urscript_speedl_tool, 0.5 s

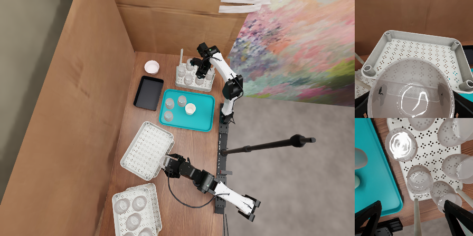R 174 1111 644, -11 99 4, 42 1 91, 82. L -55 945 22, -78 53 33, 35 -6 93, 69. Camera 1310, 0 96 27, 100 0 0

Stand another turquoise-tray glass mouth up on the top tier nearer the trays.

speedl(in_tool([0.005, 0.001, 0.031, 0.01, -0.01, 0.00]), a=5) # right
rq_move(24) # right
speedl(in_tool([0.020, 0.002, 0.017, -0.01, 0.01, 0.01]), a=5) # left
rq_move(107) # left
